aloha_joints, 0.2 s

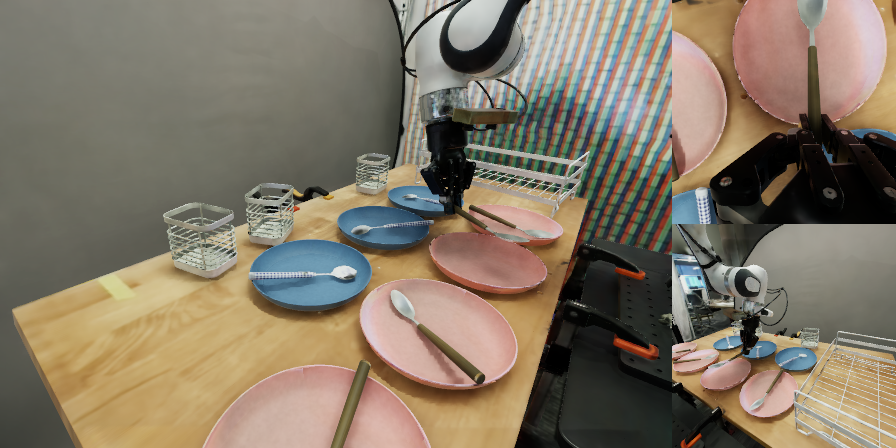R joints -29 22 28 -131 -6 132 20, 446 17 86, -31 10 -95, 30 95 0, 13. Camera 230 630 319, 59 -69 -42, -75 -66 3
[-0.512, 0.379, 0.494, -2.278, -0.111, 2.297, 0.356, 0.15]

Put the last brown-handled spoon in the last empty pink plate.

[-0.443, 0.437, 0.440, -2.323, -0.147, 2.413, 0.401, 0.00]
